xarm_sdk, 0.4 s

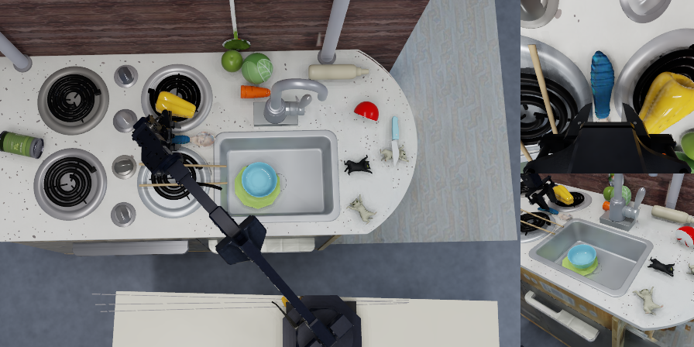R 399 295 37, 21 -17 -96, 98 -1 22, 32. Camera 75 113 1321, 19 0 -98, -1 -100 -1
arm.set_servo_cartesian([398.7, 294.9, 37.0, 167.4, 9.7, 87.5])
arm.set_gripper_position(479)

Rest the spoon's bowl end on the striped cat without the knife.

arm.set_servo_cartesian([396.9, 294.8, 17.8, 168.2, 9.5, 87.0])
arm.set_gripper_position(448)
